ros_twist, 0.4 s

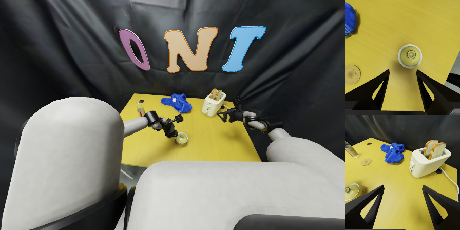R 526 -281 232, 78 36 -50, 42 -91 0, 89. L 441 50 131, 21 -48 -85, -93 -36 -2, 64. Base. Camera 62 61 679, 70 0 -72, 1 -100 0

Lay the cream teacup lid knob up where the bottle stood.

right_twist: {linear: {x: 0.000, y: 0.000, z: 0.000}, angular: {x: 0.00, y: 0.00, z: 0.00}}
right_gripper: {position: 0.089}
left_twist: {linear: {x: -0.019, y: -0.033, z: -0.003}, angular: {x: 0.02, y: 0.03, z: -0.05}}
left_gripper: {position: 0.064}
cmd_vel: {linear: {x: 0.000, y: 0.000}, angular: {z: 0.000}}
